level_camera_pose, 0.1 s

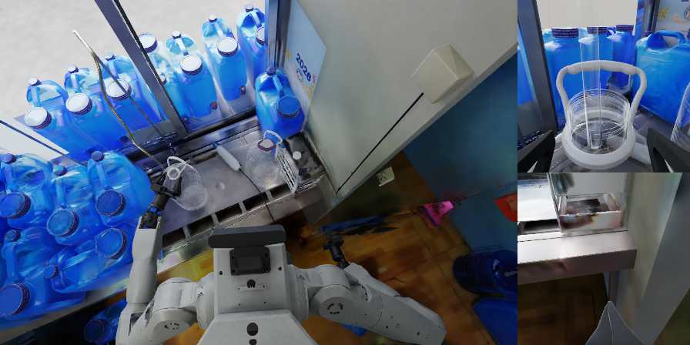R 358 1437 195, -22 28 93, 97 0 23, 0. L -402 1130 397, 33 3 94, 94 -1 -33, 74. Camera 1518, -1 94 35, 100 1 0
R590859299478528593597500523000 L399783349533503594594499467074

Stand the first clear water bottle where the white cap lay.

L399783351533503594595500467034
